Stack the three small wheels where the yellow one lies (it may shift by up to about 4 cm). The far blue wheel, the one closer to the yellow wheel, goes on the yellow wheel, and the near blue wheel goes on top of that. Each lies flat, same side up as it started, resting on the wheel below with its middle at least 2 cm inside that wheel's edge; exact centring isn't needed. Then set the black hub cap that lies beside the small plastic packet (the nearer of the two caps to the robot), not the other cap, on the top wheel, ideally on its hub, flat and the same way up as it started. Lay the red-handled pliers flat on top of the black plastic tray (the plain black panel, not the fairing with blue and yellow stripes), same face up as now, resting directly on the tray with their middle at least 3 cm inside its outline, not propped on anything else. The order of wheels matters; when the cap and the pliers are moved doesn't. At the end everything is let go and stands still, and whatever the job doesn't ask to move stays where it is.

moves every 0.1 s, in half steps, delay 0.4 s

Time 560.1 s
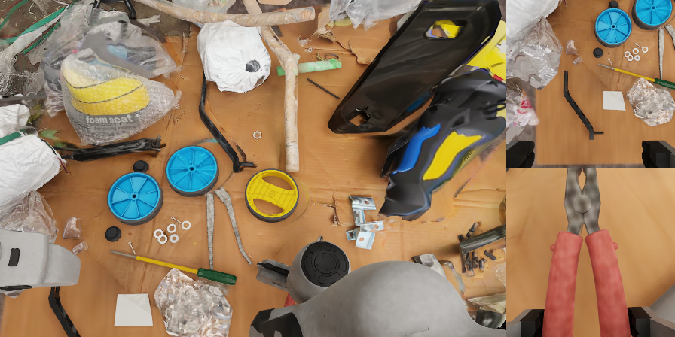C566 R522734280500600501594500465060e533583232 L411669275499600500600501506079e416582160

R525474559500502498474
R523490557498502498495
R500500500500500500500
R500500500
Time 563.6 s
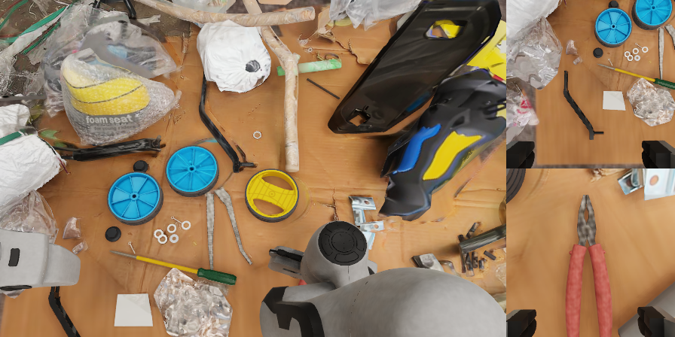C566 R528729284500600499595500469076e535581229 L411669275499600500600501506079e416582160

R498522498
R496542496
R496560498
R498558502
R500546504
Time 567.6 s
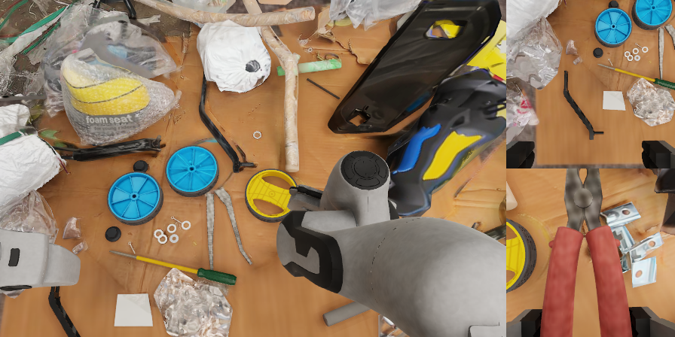C566 R539720314501600502593499463060e538584236 L411669275499600500600501506079e416582160

R523502565500504502490
R523502565
R521504567500502500490
R519504567500504500490
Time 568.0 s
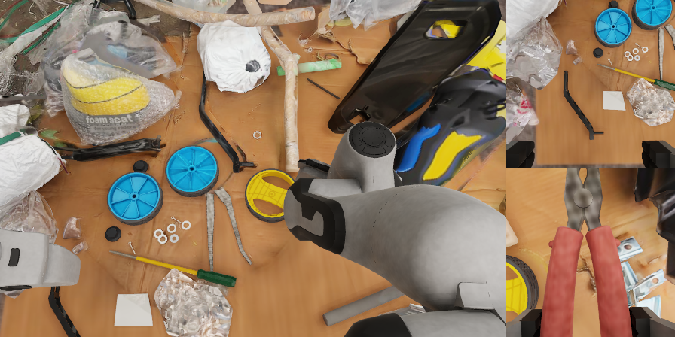C566 R544720328502600503592499461060e538589244 L411669275499600500600501506079e416582160

R519504567
R521502565498504500490
R523502565
R521502567500504500490
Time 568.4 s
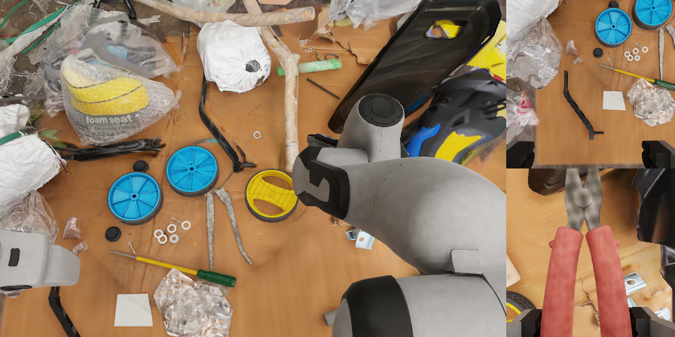C566 R548720341502600504591500458060e539594251 L411669275499600500600501506079e416582160

R521504567
R521504567500504502490
R521504567
R521504567500504502490
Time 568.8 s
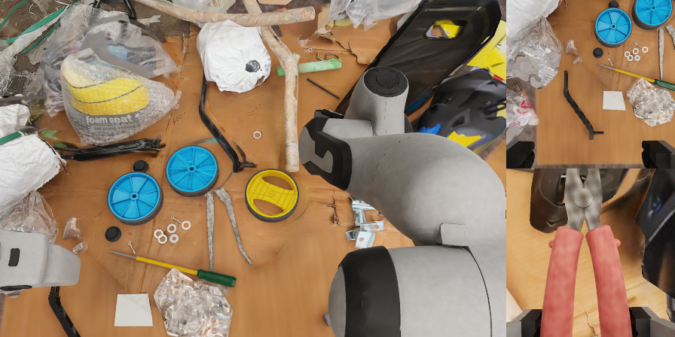C566 R553720355503600504590499456060e540601259 L411669275499600500600501506079e416582160

R521506565
R523510565500504500490
R525514565
R527520563
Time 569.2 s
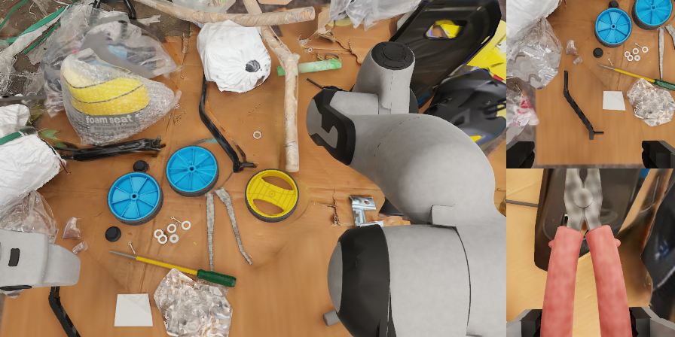C566 R558721370503600505589499454060e542611266 L411669275499600500600501506079e416582160

R527526559
R529528557
R527534555
R525536555
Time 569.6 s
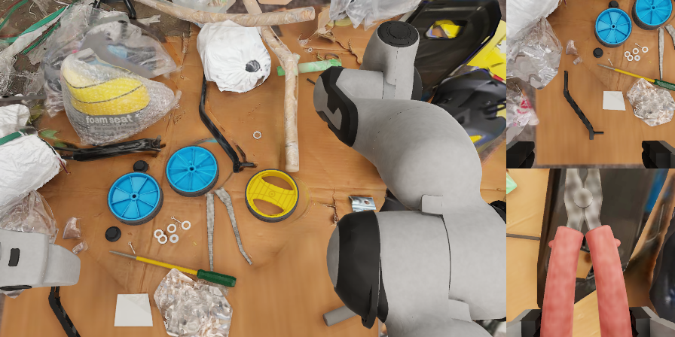C566 R563723381504600505588499452060e545622272 L411669275499600500600501506079e416582160

R518542541
R511544529
R503536512
R500526506
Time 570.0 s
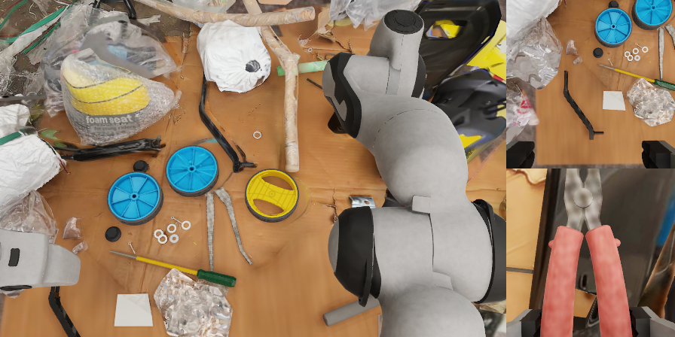C566 R569729392504600505588498452060e548638278 L411669275499600500600501506079e416582160

R500510500500502502519
R500504500500502502519
R500502500500500502518
R500506498
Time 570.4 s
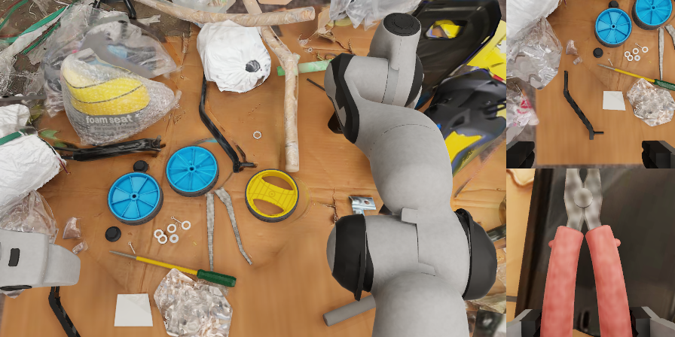C566 R570737396504600504588498452060e550651280 L411669275499600500600501506079e416582160

R500508496
R500508496
R500504498
hold
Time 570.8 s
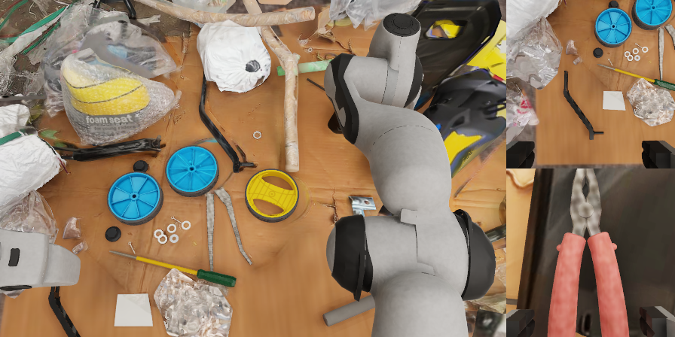C566 R570736396504600505588499452078e550652280 L411669275499600500600501506079e416582160

hold
R500480500
R500460500
R506428494
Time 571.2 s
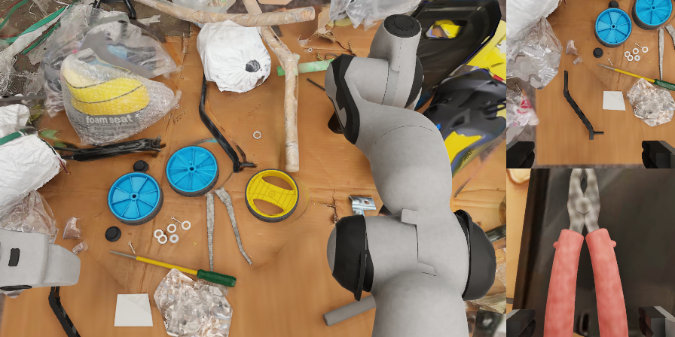C566 R570737396503600504588499452078e550651280 L411669275499600500600501506079e416582160

R515412489
R535414480
R551424472
R549446472
R539456478
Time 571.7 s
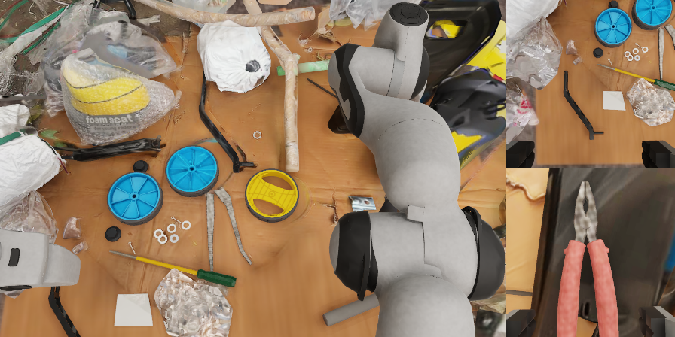C566 R572724396503600505588500452078e551643279 L411669275499600500600501506079e416582160

R515480489
R504496494
R498504498
hold
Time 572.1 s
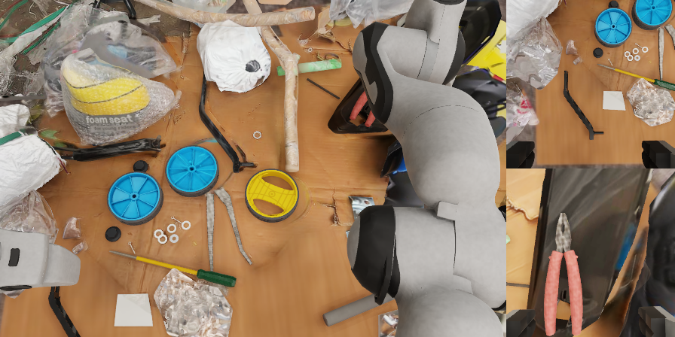C566 R582710391503600505588500452078e553632276 L411669275499600500600501506079e416582160

hold
hold
L502500504e500498506
L507498518500502500500e497492522
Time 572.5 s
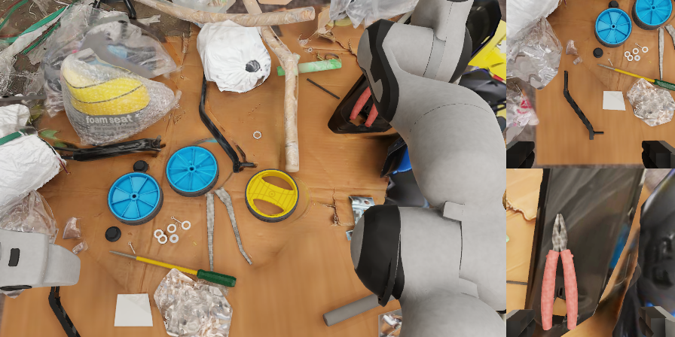C566 R582710391503600505588499452078e553631276 L411668275499600500600501506079e416581163

L514498541500506500500e494482546
L523500565500510500500e491474574
L530504582500512500500e492472596
L540508596500512500500e495476610
L549518606498514500500e498482624
L559532617498516500500e506490638
L566546621500518500500e513502645
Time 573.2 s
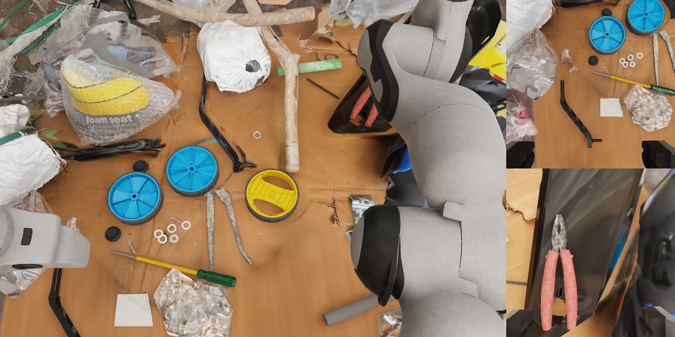C566 R582710391503600505588499452078e553631276 L415668286499600500600501499079e415578174

L574558622500518498500e521518645
L585572616500518498500e529532646
L591586610500518500500e535546642
L593598600500518500500e544558632
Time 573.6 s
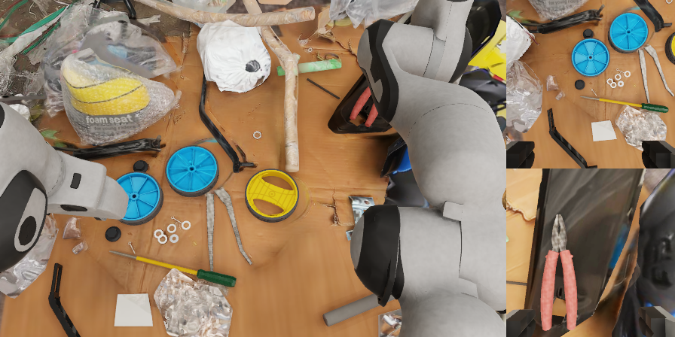C566 R582710391503600505588499452078e553631276 L427675309499600500599501487079e416577200

L592604586500516500500e548568620
L589606574500516500500e549576604
L585606558500516500500e548578590
L578602546500514500500e547578574
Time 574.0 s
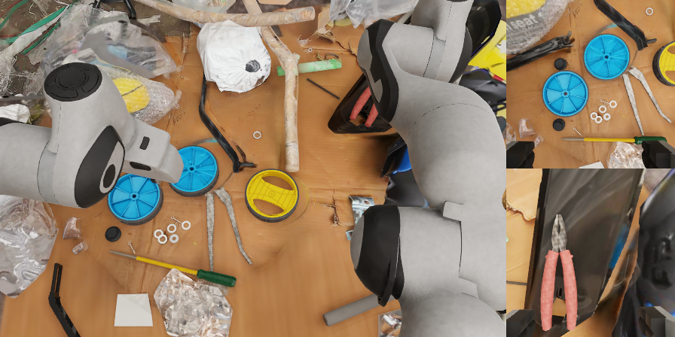C566 R582710391503600505588499452078e553631276 L446693331500600500596500473079e423585228

L564592535500510500500e539570558
L551576524500508500500e532560544
L537554516500506500500e525544527
L522530509e515524515
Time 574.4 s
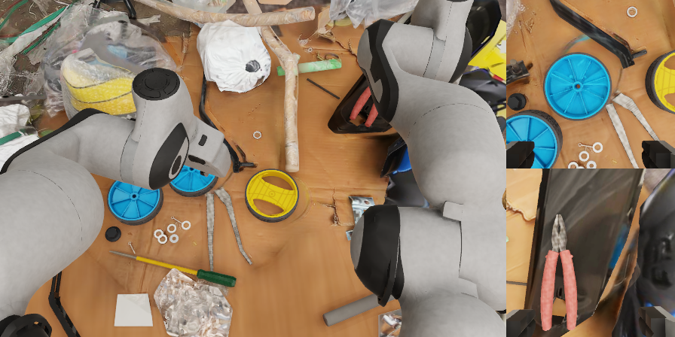C566 R582710391503600505588499452078e553631276 L464715343500600499593500463079e432600247

L506510504e506508504
hold
hold
hold
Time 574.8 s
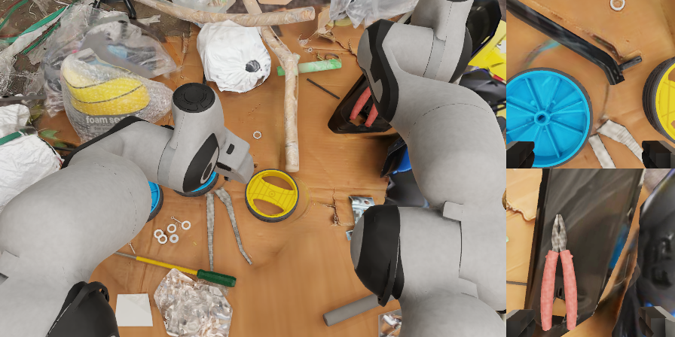C566 R582710391503600505588499452078e553631276 L473728346500600499591500459079e438610254

hold
L500518502502500500460
L500536502502500500460
L500552504500500500464
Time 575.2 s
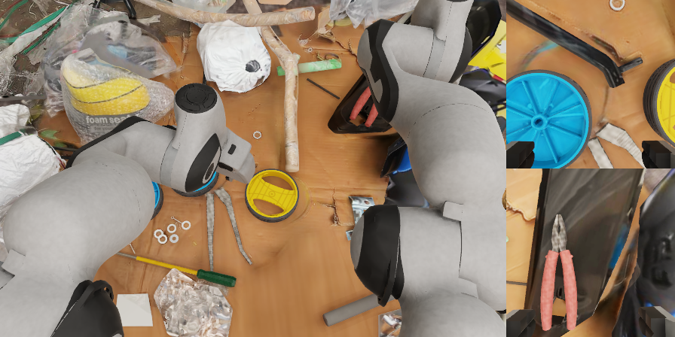C566 R582710391503600505588499452078e553631276 L472728346500600499591500459079e438611255

L500552504500500500486
L500540506500500500506
L500534504
L500526504
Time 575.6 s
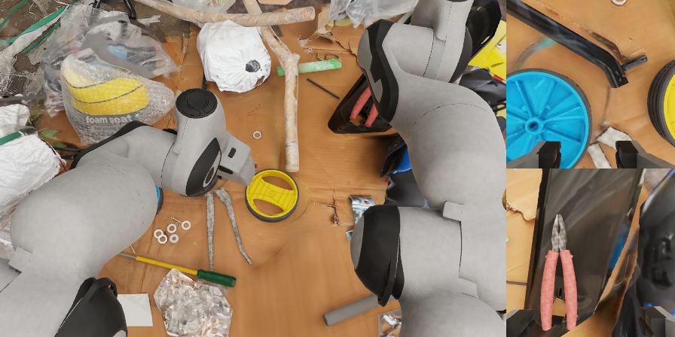C566 R582710391503600505588499452078e553631276 L472734346500600500591500459019e439613256

L500520504
L500510502500500500476
L500502502500500500476
L500500502500500500491
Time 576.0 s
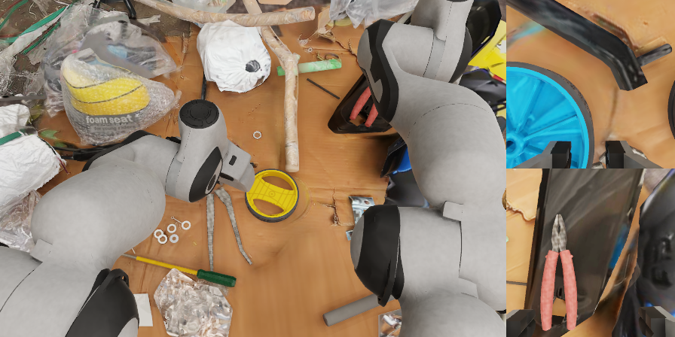C566 R582710391503600505588499452078e553631276 L472742347500600499591500459025e440618259

L500500502500500500491
L500500502500500500491
L500480502
L500458502
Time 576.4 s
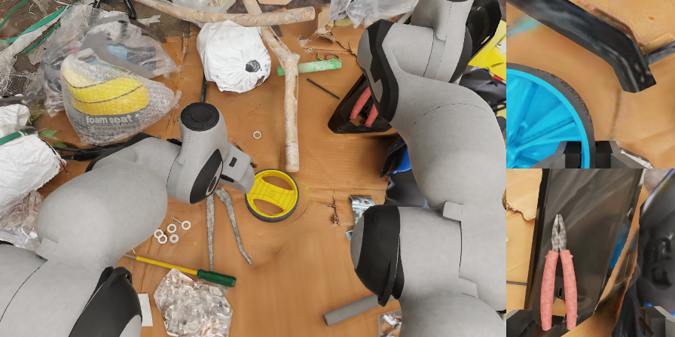C566 R582710391503600505588499452078e553631276 L472743347500600499591500459010e440619259

L500440498
L498438496
L498468496
L498492498
L498506498
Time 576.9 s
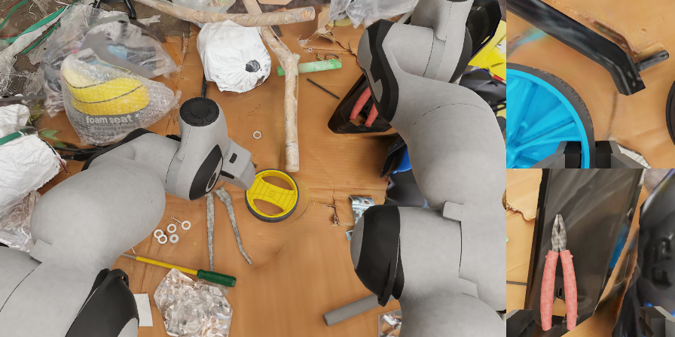C566 R582710391503600505588499452078e553631276 L473735347500600500591500459010e439616258

hold
hold
hold
L522490493
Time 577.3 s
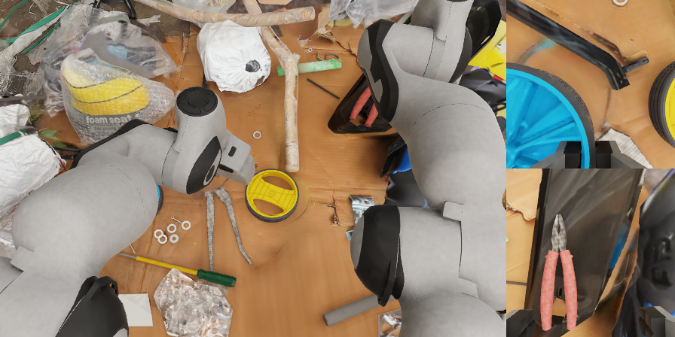C566 R582710391503600505588499452078e553631276 L472732347500600499591500459010e439613256

L543482486
L563484477
L563492477
L559500479
L559502481
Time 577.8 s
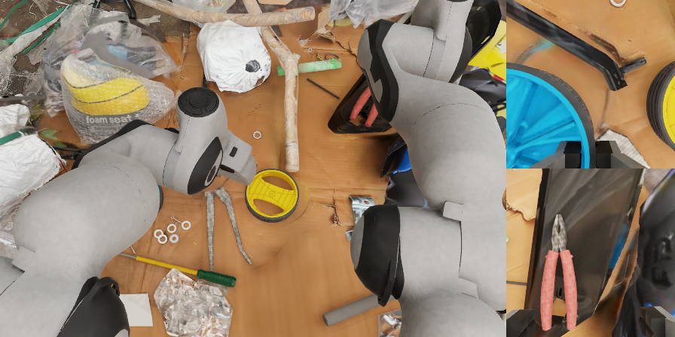C566 R582710391503600505588499452078e553631276 L476730346500600500591500458010e440612255

L561502481
L563502481
L563500481
L561500481
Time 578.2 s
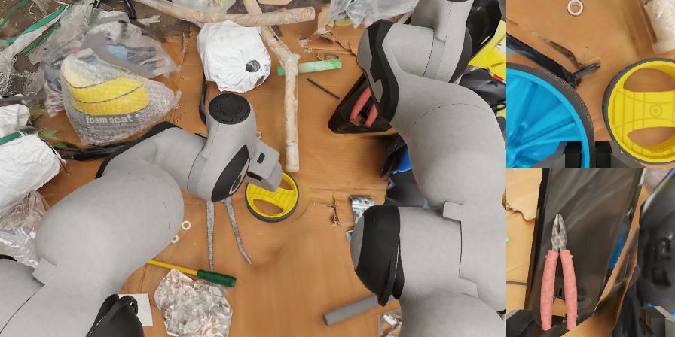C566 R582710391503600505588499452078e553631276 L490729341500600500591499458010e445612253

L561502481
L561506481
L561510481
L561512483
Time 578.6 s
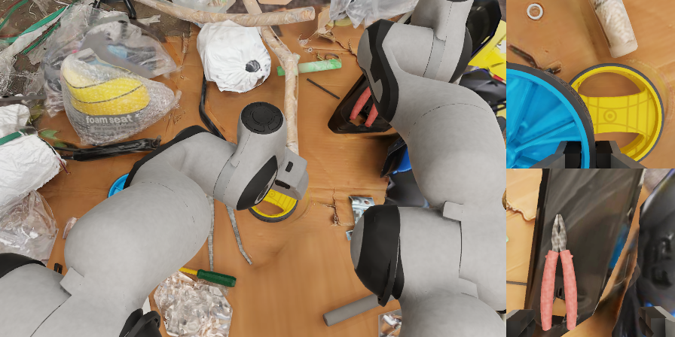C566 R582710391503600504588499452078e553631276 L503729337500600500591499458010e450614251

L547520486
L534528492
L514530497
L504526502
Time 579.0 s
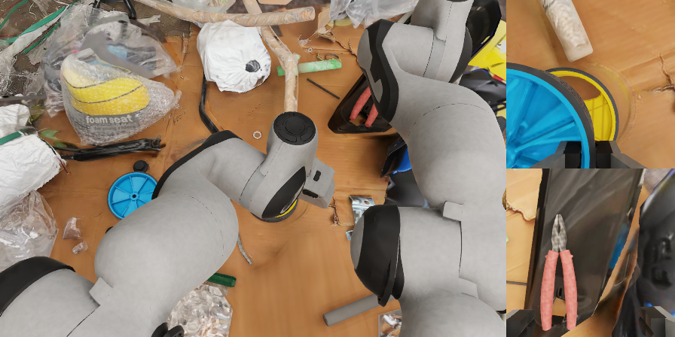C566 R582710391503600504588499452078e553631276 L516730332500600500591499458010e455617251

L500512502500500500516
L500504502500500500516
L500500502500500500516
hold
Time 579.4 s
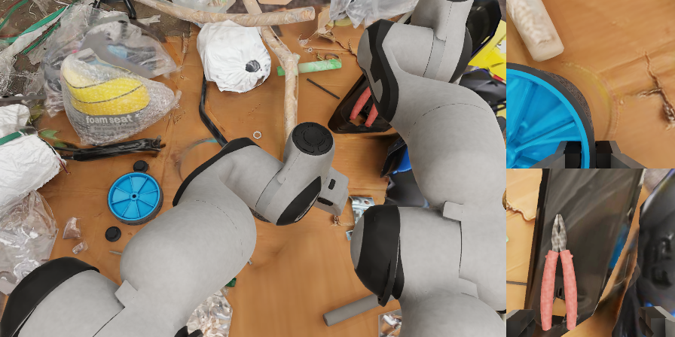C566 R582710391503600504588499452078e553631276 L520736331500600499591500458010e458621251

hold
hold
hold
hold
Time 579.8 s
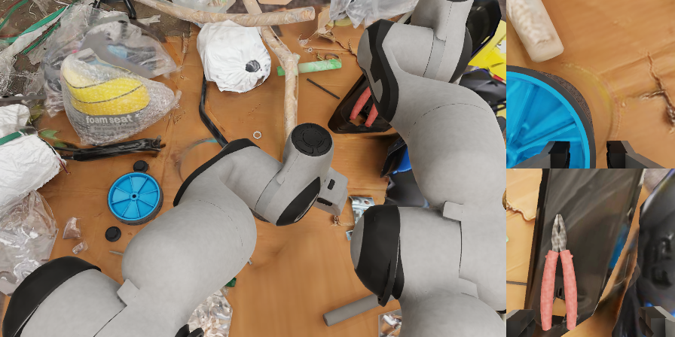C566 R582710391503600504588499452078e553631276 L520736331500600500591500459026e458622251

L500476500
L502454500
L500432498
L498432496
L496466496
L498494496
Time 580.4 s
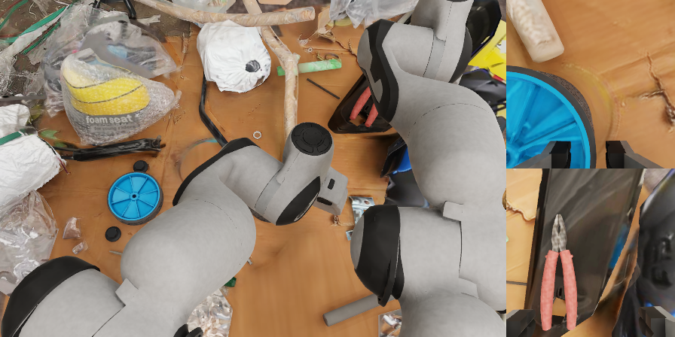C566 R582710391503600504588499452078e553631276 L520732332500600500591499458025e458620251

L498508498
hold
hold
hold
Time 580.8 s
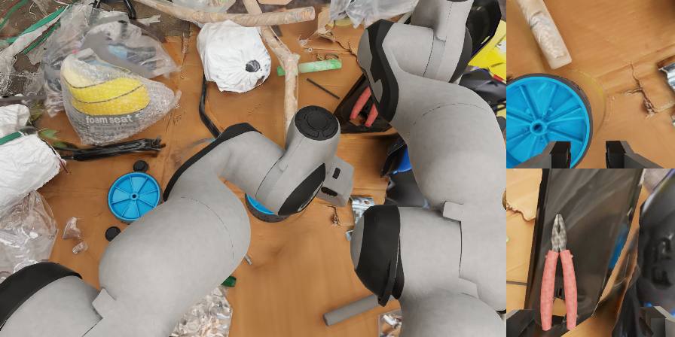C566 R582710391503600504588499452078e553631276 L520723331500600499591500458025e456615248

hold
hold
hold
L476502509500492500500e492494502
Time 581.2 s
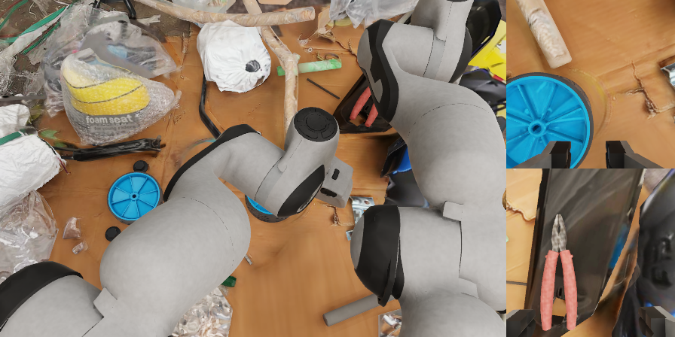C566 R582710391503600504588499452078e553631276 L520723331500600499591500459025e454614249

L409504530500472500500e463480510
L319508552502450500500e427462517
L243510550502432500500e395446515
L209512522502420500500e384440503
L206512484502416498500e383440486
L228512451502418498500e391444473
L269510429500426498500e410452466
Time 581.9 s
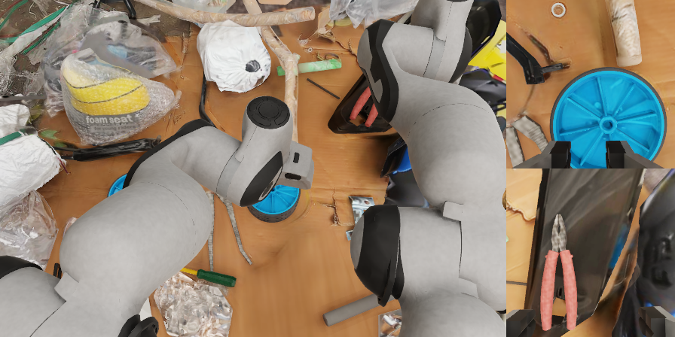C566 R582710391503600504588499452078e553631276 L486725340499600499600501494025e443609250

L331506430500444500500e435464467
L410502452502468500500e465478476
L475500483502488500500e488492491
L506500500
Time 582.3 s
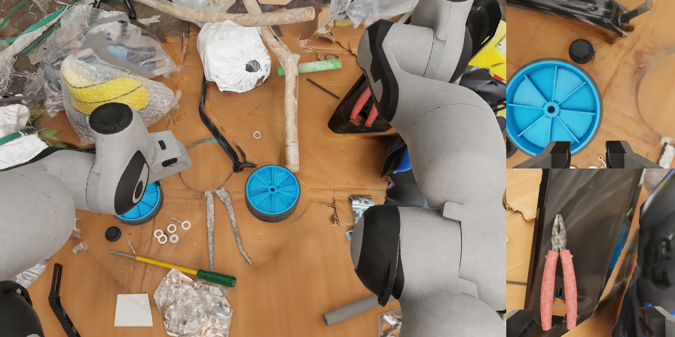C566 R582710391503600504588499452078e553631276 L427728332500600499585500553025e422598248

L506500504
L498502502
L498502502
L498502502
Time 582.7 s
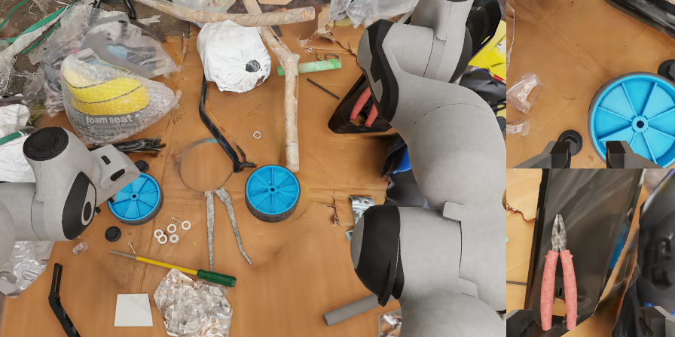C566 R582710391503600504588499452078e553631276 L416728326500600500576500565025e415594244

hold
hold
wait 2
L500520500
L500538500
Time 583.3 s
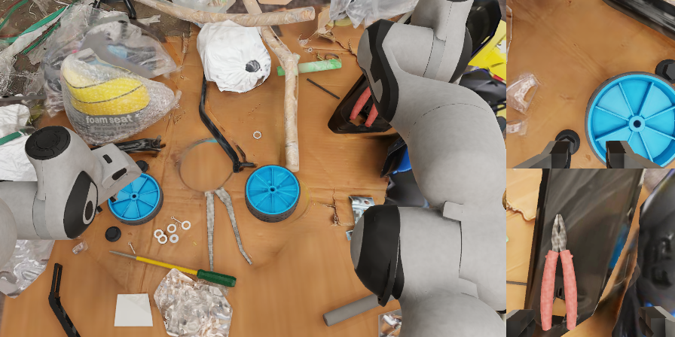C566 R582710391503600504588499452078e553631276 L416728326500600500576500565025e415596246

L500552502
L500550502
L500538502
L500532502
L500522502
L500518502
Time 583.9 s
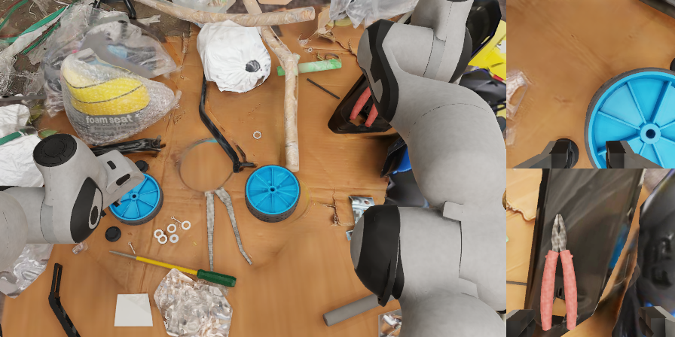C566 R582710391503600504588499452078e553631276 L416737326500600499576500565025e415599249

L500508502502500500475
L500502502500500500475
L500498500500500500491
L500498500500500500491
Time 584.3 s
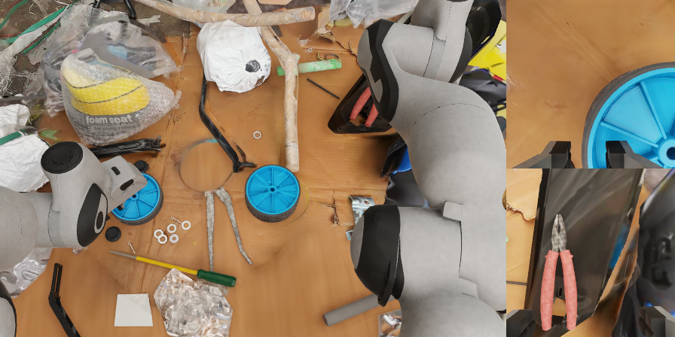C566 R582710391503600504588499452078e553631276 L416742326500600499576500565025e415603253

L500498500500500500491
L500478500
L500456500
L500438498
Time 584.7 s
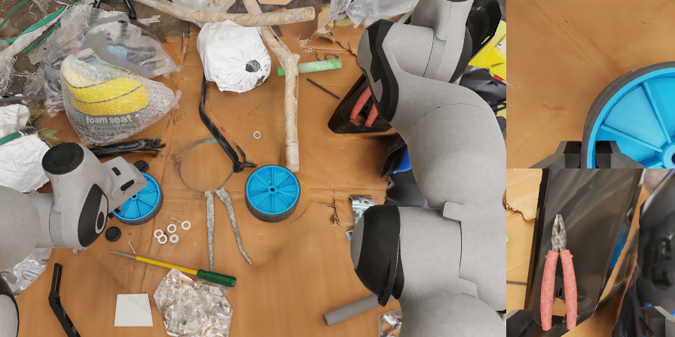C566 R582710391503600504588499452078e553631276 L416743326500600499576500565010e415603253

L500438496
L500468496
L500492496
L502506498
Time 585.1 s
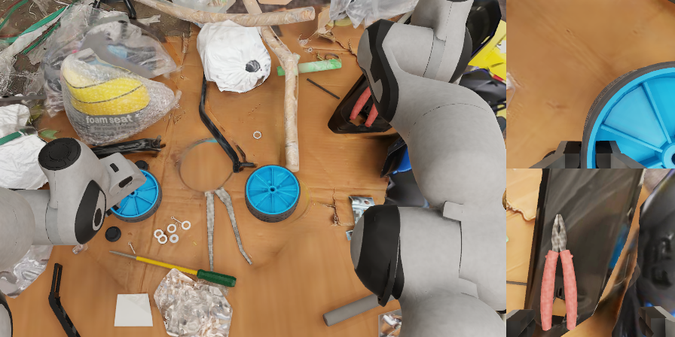C566 R582710391503600504588499452078e553631276 L416734327500600500576500565010e415599250

hold
hold
hold
hold
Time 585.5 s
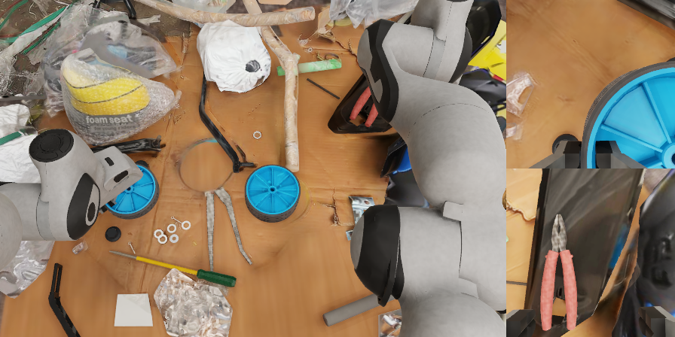C566 R582710391503600504588499452078e553631276 L416732326500600499576500565010e415596246

hold
L522480499
L544462500
L564454499
L564462497
L560480499
L562484499
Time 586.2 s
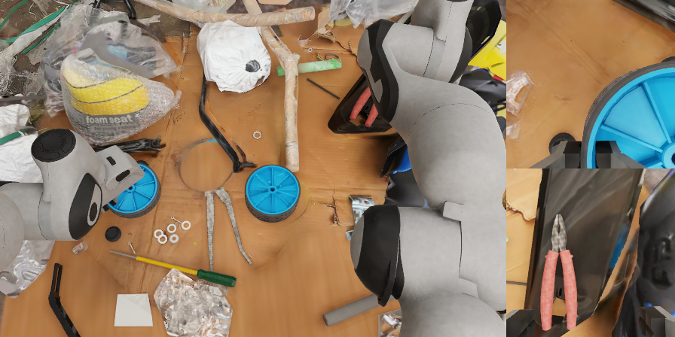C566 R582710391503600504588499452078e553631276 L420728327500600500576500565010e416595245

L566490501
L568496501
L566500501
L566502501
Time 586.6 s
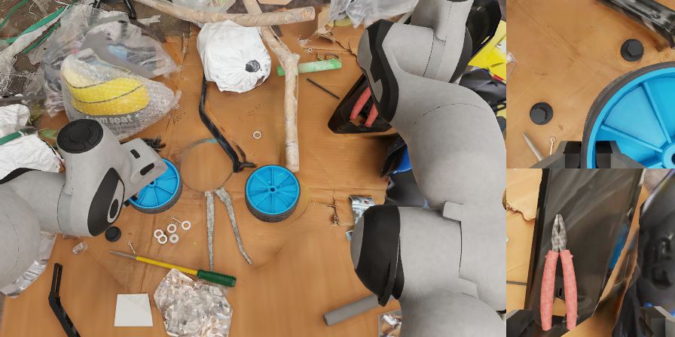C566 R582710391503600504588499452078e553631276 L436722327500600500576500565010e422593242

L566502503
L566500503
L568502503
L568500501
